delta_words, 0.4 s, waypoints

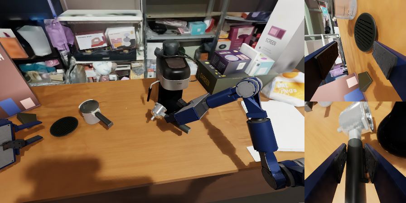R 79 463 425, -61 73 31, 62 20 76, 28. L -458 467 359, 30 46 84, -16 89 -43, 58. Base. Head -2 42. Camera 557, 0 66 75, 100 0 0

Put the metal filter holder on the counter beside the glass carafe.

R left 143 down 30 away 37 tipaway 2 cw 6 tipright 2 close 15 L right 0 tipaway 0 open 1 B500500500 E500500
